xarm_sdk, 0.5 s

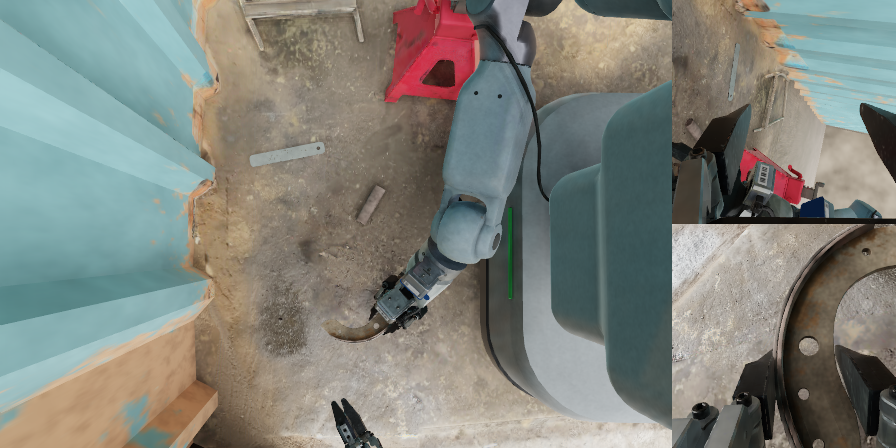R 258 141 120, 39 58 -72, 69 -70 -19, 37. L 334 238 308, 49 -82 -30, 23 -21 95, 67. Camera 343 0 1074, 0 -6 -100, -100 -1 0
right.set_servo_cartesian([258.4, 141.1, 119.7, -165.3, -42.3, 34.8])
right.set_gripper_position(309)
left.set_servo_cartesian([333.8, 238.1, 307.6, 107.4, 4.7, 32.2])
left.set_gripper_position(558)

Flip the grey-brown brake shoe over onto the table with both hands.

right.set_servo_cartesian([308.8, 93.3, 260.6, -128.5, -40.7, -6.0])
right.set_gripper_position(0)
left.set_servo_cartesian([346.4, 173.3, 320.0, 88.7, 15.7, 28.7])
left.set_gripper_position(556)
